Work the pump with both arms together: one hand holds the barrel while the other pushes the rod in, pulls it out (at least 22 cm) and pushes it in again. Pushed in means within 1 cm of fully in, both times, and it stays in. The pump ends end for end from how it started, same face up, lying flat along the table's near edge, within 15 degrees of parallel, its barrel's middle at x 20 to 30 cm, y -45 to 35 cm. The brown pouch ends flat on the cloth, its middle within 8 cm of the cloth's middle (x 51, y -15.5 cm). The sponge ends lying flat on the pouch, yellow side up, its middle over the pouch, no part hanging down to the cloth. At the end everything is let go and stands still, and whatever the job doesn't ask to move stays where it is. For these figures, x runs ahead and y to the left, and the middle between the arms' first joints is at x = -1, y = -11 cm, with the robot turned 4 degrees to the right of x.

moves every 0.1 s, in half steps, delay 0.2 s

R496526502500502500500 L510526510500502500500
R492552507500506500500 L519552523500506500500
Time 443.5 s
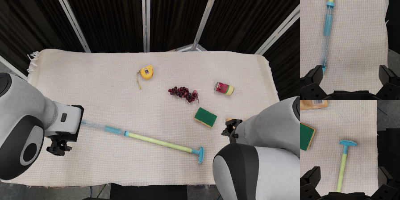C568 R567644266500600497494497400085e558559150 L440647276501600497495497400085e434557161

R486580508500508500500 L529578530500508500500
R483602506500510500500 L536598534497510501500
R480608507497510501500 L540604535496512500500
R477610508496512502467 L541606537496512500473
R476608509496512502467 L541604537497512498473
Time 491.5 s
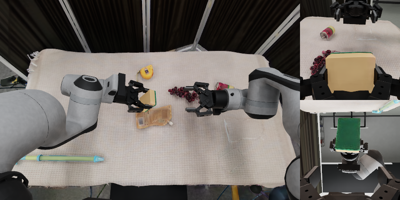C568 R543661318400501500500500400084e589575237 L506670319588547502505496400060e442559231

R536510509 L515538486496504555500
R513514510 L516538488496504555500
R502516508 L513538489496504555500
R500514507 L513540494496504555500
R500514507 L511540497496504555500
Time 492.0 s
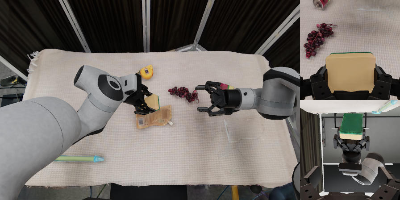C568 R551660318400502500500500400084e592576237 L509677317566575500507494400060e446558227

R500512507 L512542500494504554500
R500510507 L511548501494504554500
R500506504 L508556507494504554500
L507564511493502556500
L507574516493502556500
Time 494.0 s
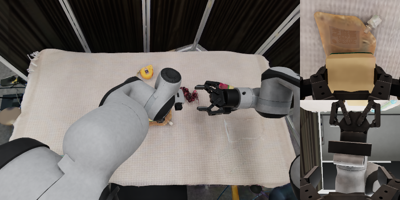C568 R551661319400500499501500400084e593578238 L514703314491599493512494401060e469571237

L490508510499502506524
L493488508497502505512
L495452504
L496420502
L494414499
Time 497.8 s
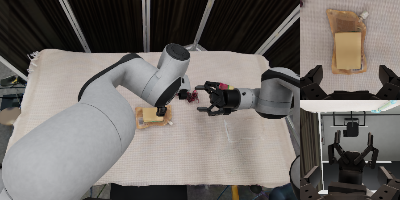C568 R551661319400500499501500400084e593578238 L512676315488599492511494401085e461562229

hold
hold
hold
hold
hold
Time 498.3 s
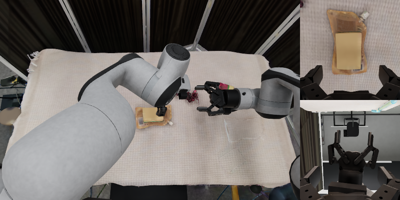C568 R551661319400500499501500400084e593578238 L512676316488599492511494401085e461562229

hold
hold
hold
hold
hold
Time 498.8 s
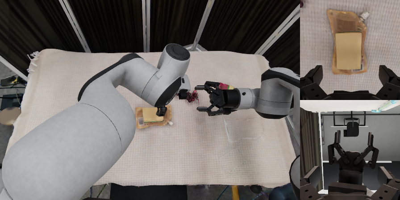C568 R551661319400500499501500400084e593578238 L512676316488599492511494401085e461562229

hold
hold
hold
hold
hold
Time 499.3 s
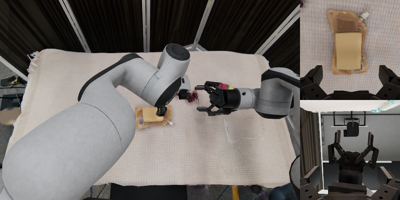C568 R551661319400500499501500400084e593578238 L512676316488599492511494401085e461562229

done
